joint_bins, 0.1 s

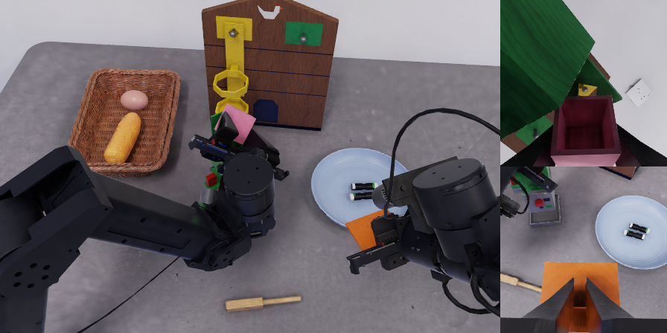R joints 41 49 55 -50 10 9, 216 -154 224, 62 33 -71, 47 -88 -1, 9. L joints -53 111 57 60 -65 -136, 406 52 205, 97 24 2, -20 75 63, 38. Camera -131 -16 743, 64 5 -77, 9 -100 0

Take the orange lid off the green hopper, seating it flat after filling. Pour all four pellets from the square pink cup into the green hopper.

128 128 128 128 128 128 0 128 128 128 128 128 128 0
